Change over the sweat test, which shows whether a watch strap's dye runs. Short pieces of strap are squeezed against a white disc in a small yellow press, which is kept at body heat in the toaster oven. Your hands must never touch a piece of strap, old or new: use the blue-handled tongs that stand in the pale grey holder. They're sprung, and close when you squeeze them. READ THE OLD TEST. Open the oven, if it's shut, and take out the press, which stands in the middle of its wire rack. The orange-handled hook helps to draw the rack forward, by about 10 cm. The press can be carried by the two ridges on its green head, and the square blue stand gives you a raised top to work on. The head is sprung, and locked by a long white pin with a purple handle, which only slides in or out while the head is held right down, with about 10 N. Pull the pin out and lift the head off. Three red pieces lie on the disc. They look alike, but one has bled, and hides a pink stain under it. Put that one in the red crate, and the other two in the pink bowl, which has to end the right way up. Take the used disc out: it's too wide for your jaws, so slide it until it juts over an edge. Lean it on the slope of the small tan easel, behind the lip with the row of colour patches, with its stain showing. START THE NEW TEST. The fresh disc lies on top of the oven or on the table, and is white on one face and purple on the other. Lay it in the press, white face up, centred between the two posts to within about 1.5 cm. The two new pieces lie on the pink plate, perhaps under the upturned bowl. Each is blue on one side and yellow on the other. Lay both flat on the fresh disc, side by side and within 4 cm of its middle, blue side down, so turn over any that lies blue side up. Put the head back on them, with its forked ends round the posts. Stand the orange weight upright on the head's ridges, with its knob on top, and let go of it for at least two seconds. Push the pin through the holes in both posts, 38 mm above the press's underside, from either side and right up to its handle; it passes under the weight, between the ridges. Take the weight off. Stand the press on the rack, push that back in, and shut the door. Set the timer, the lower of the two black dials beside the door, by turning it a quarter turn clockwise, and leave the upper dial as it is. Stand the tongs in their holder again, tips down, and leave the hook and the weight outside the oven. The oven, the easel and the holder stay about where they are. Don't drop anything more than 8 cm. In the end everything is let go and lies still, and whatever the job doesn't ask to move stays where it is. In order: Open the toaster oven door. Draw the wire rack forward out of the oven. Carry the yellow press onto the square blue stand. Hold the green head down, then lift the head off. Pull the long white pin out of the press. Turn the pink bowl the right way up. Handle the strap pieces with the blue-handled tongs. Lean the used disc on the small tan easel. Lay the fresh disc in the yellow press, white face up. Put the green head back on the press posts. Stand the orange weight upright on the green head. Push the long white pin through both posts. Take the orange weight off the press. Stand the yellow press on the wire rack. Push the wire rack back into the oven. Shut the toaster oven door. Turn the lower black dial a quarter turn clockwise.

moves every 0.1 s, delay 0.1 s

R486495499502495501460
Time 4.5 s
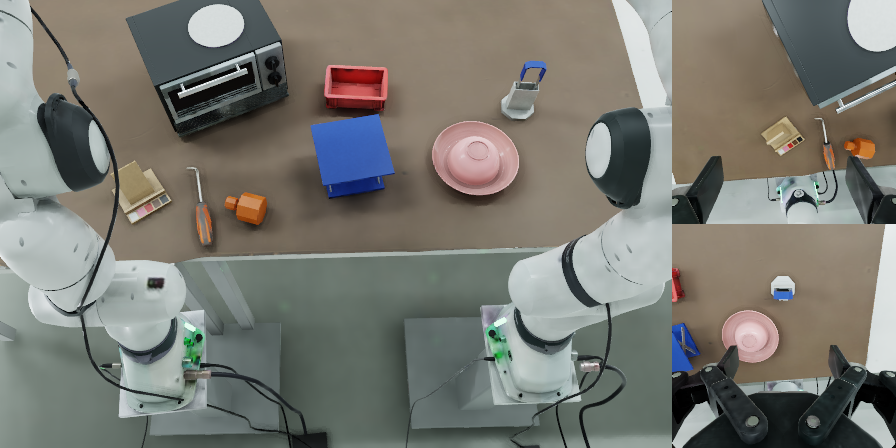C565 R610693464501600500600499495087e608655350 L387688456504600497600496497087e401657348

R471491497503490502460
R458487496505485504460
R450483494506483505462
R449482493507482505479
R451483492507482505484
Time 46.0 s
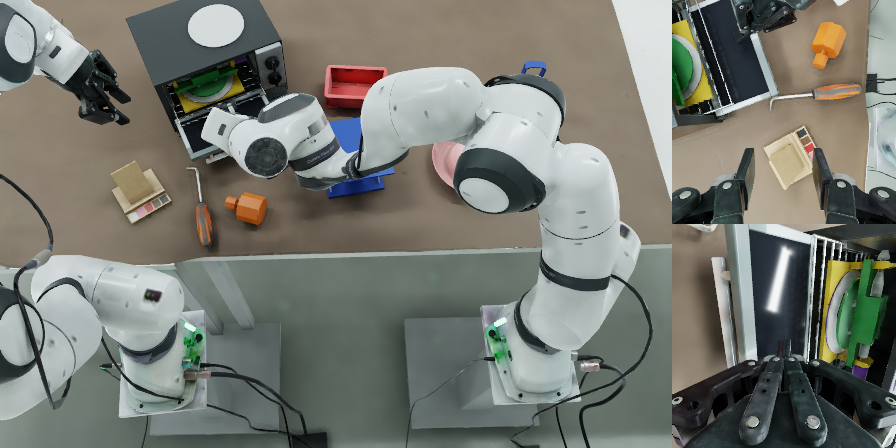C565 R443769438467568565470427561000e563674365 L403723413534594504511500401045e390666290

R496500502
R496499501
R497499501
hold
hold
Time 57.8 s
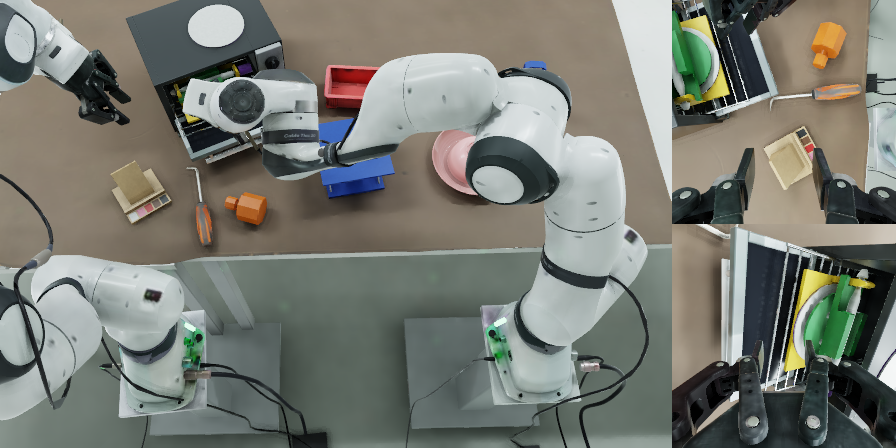C565 R441753437473582551447443563055e567672367 L403723413534594504511500401045e390665291

R500437504509480486527
R499440505509481486513
R498442506508481486500
R497442508508481486500
R496442509508481486500
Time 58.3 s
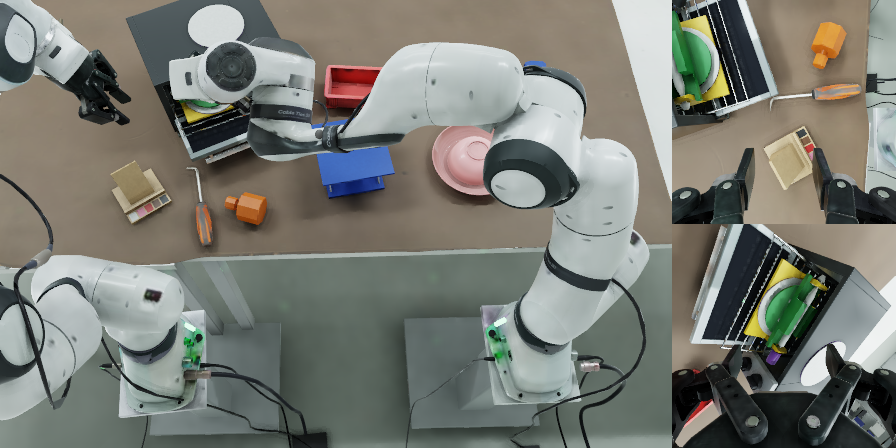C565 R441733437473580553425448541082e570669364 L403723413534594504511500401045e390665291

R494444512508481486500
R493447514508481486500
R489466517508481486500
R484485521507480486500
R481513522507480486500
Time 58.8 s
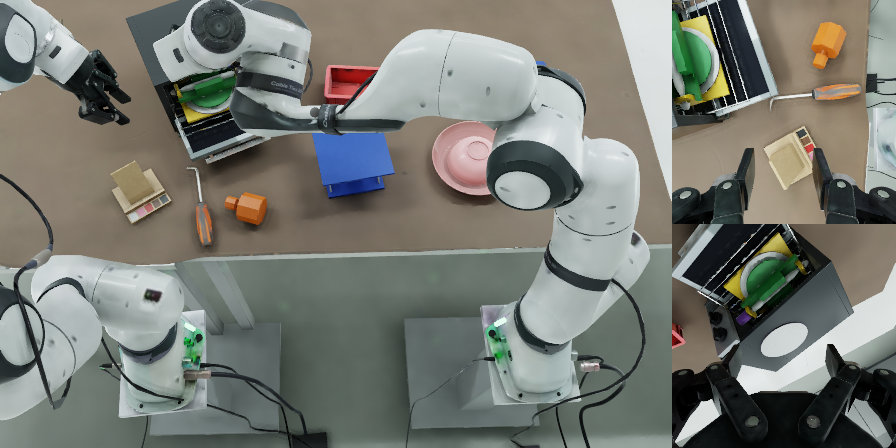C565 R440713441474579556408462510082e569669364 L403723413534594504511500401045e390665291

R480532524507481486500
R483543521508482486500
R484545519509482487500
R486534515509486491500
R489533513509485491500
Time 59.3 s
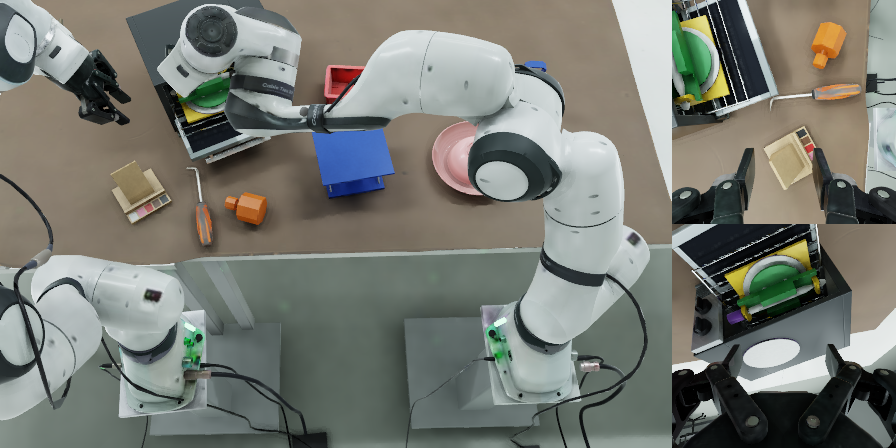C565 R436727445475580554403478487082e566674369 L403723413534594504511500401045e390665291

R492535511510484490500
R495529510510487492500
R496534509510486491500
R497538509510485490500
R497532509509487491500
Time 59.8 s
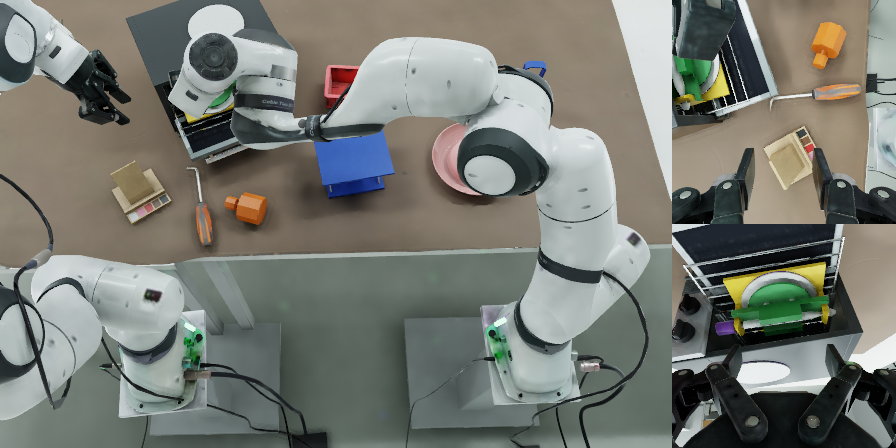C565 R434741446475580555406493467082e563678372 L403723413534594504511500401045e390665291

R498521509508491495500
R497508509506495498500
R498500508506497499500
R498497507505498500500
R498496507505499500500
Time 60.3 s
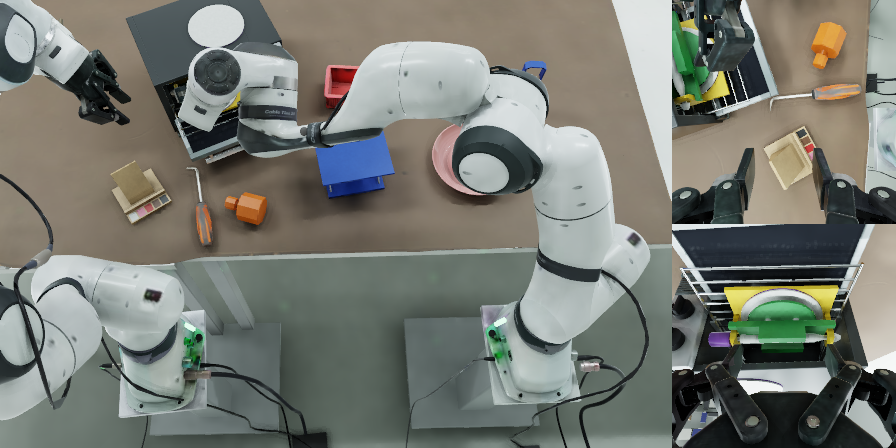C565 R434747446475580555408498460082e562679374 L403723413534594504511500401045e390665291

R498496507505499500500
R497503511504500500500
R495510513503500501500
R493517515
R490521516
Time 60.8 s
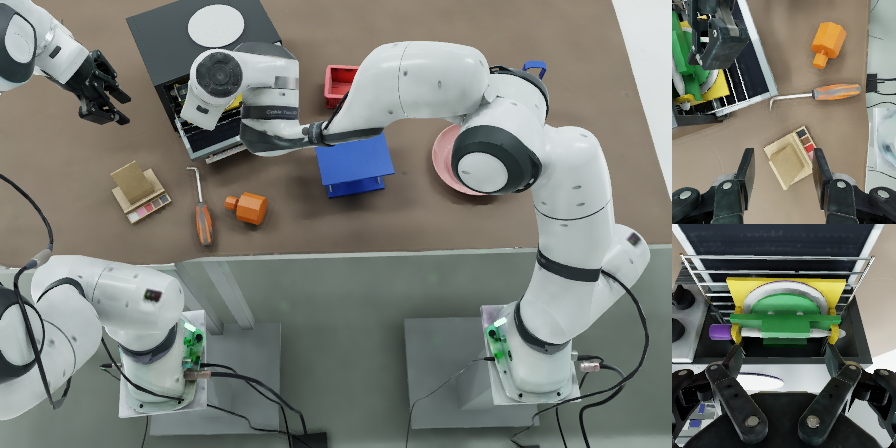C565 R434748449474578558409501458082e562680374 L403723413534594504511500401045e390665291

R489521515
R487517515
R486513513
R487507510
R488505509
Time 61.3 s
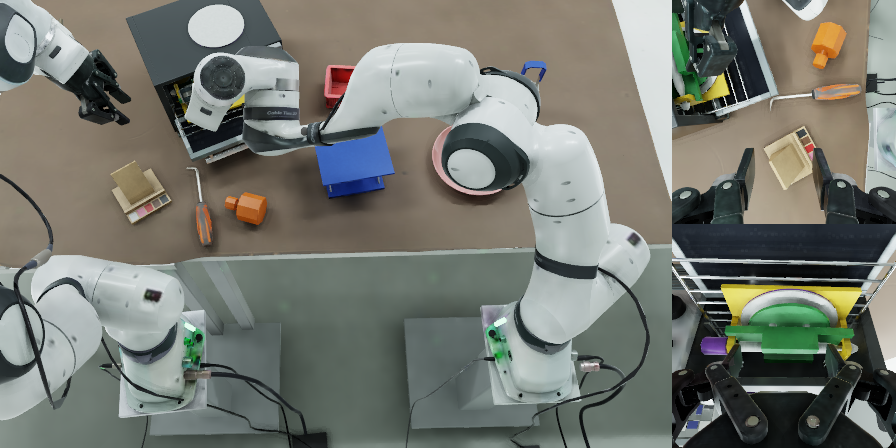C565 R433755453474578557409501458082e560684377 L403723413534594504511500401045e390665291

R489505508
R489506509
R489507509
R489507510
R490505508
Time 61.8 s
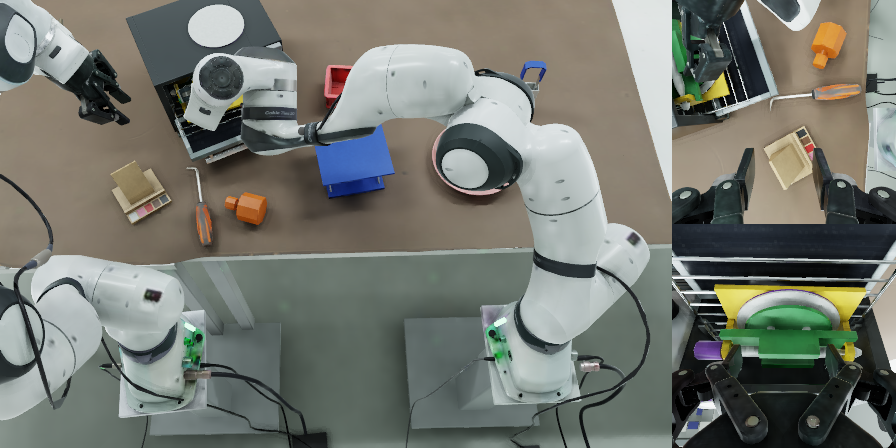C565 R432757455474578557409501458082e559686378 L403723413534594504511500401045e390665291

R490503506
R491501505
R492500504
R492499504
R492499504
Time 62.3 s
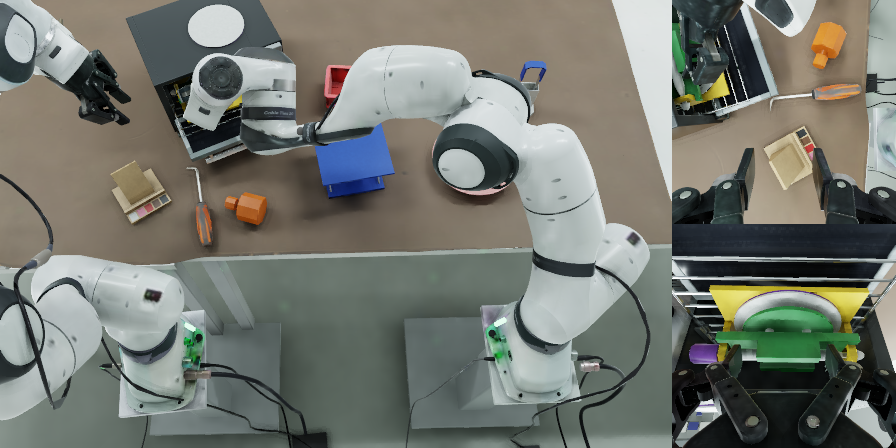C565 R431758456474578557409500458082e558687379 L403723413534594504511500401045e390665291

R493500503
R495501502
R498501502
hold
R502500500
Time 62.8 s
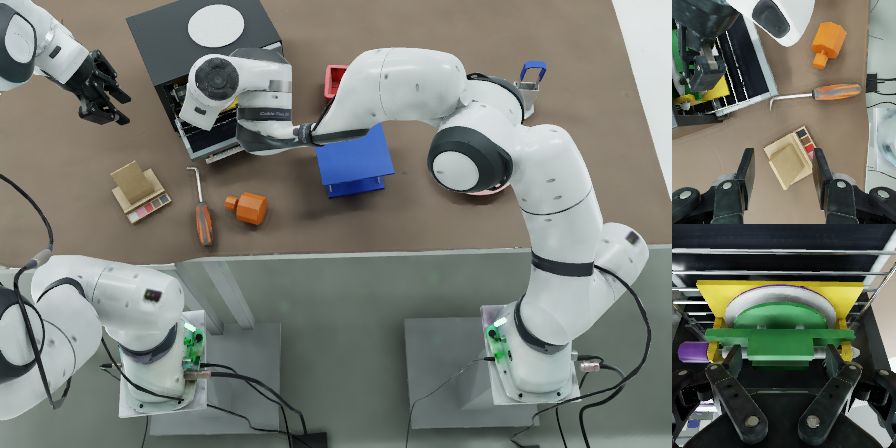C565 R429758457473577558409500458082e556689379 L403723413534594504511500401045e390665291

R503499499
R503499499
R503499499
R503499499
R502499499
R502499499
R502499498
R501499498
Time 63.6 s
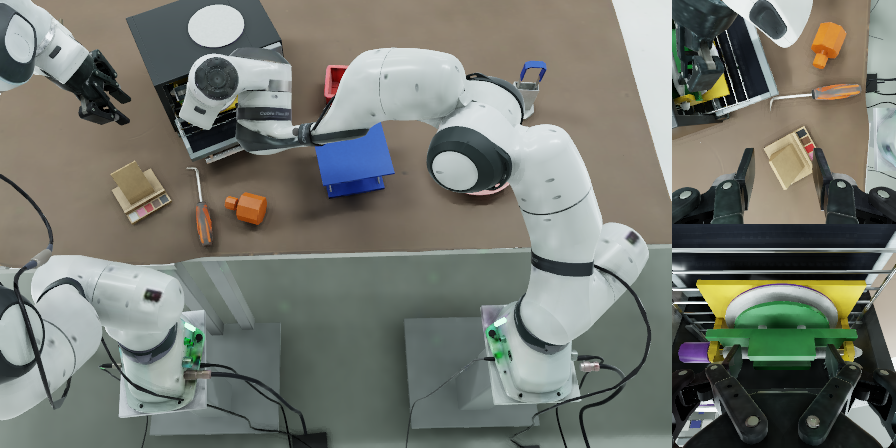C565 R429758457474577558409499459082e556689379 L403723413534594504511500401045e390665291

R501499498
R501499498
R501498498
R502498498
R502499499
R502500499500501500460
R501501498500501500460
R501502498500500500460
R501501498500500500460
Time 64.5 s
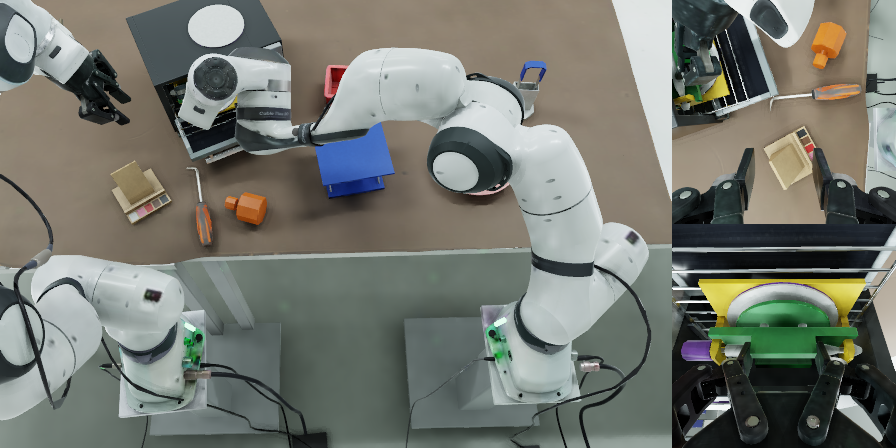C565 R429758457474577559408500460062e556689379 L403723413534594504511500401045e390665291

R501502498500500500460
R501502498500500500460
R501502498500500500460
R500501499
R500501499
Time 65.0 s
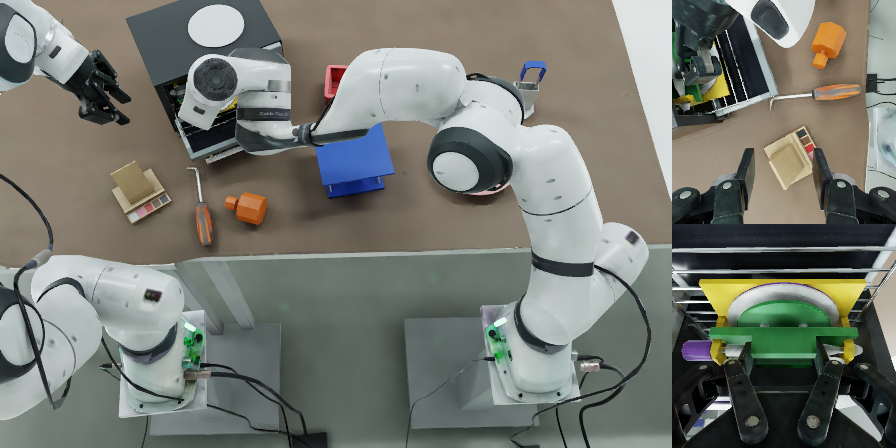C565 R429758457474577559408500460062e556689378 L403723413534594504511500401045e390665291

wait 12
R501497498
R501493497
R502489495
R502484495
R502485497
R501485499
